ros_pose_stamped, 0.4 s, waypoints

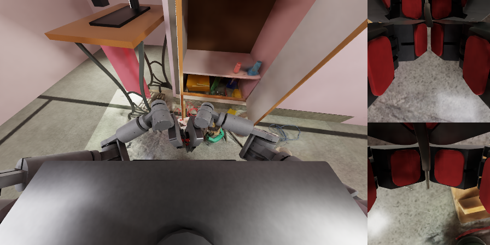R 444 -17 114, -3 20 -98, 99 17 0, 0. L 436 12 174, 3 -21 -98, -99 -12 -1, 14. Base. Camera 139 1 931, 54 0 -84, 0 -100 0
right_pose: {position: {x: 0.4442, y: -0.0172, z: 0.1139}, orientation: {x: -0.642, y: -0.760, z: -0.069, w: 0.078}}
right_gripper: {position: 0.0002}
left_pose: {position: {x: 0.4355, y: 0.0119, z: 0.1738}, orientation: {x: 0.743, y: -0.661, z: 0.081, w: 0.067}}
left_gripper: {position: 0.0139}
base: {forward: 0.0000, left: 0.0000, turn_left: 0.000}

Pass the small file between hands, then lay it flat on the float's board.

right_pose: {position: {x: 0.4433, y: -0.0187, z: 0.1136}, orientation: {x: -0.639, y: -0.763, z: -0.069, w: 0.076}}
right_gripper: {position: 0.0000}
left_pose: {position: {x: 0.4355, y: 0.0119, z: 0.1738}, orientation: {x: 0.742, y: -0.662, z: 0.084, w: 0.063}}
left_gripper: {position: 0.0206}
